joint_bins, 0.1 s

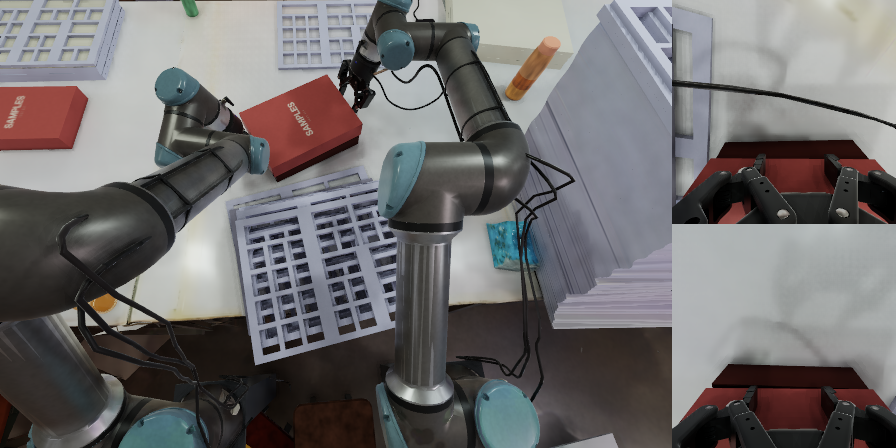R joints 88 -31 40 -93 -72 -120, 833 -92 71, -8 31 -95, -89 -45 -7, 71. L joints 77 -58 98 -147 -104 48, 689 193 58, 22 -29 -93, 88 46 6, 68. Camera 133 19 804, 37 -6 -93, -7 -100 4

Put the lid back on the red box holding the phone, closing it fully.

128 129 127 129 128 128 206 128 128 127 128 128 128 199
